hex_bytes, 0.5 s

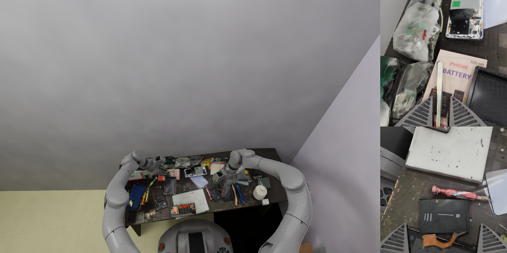R 185 1223 570, -23 97 -11, -45 0 89, 93. L -179 1253 709, 45 86 22, 32 7 -94, 20. Camera 1289, 0 74 68, 100 0 0

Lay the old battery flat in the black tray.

85880BA5980080080036A8207FB6EB7F97FB802C8F
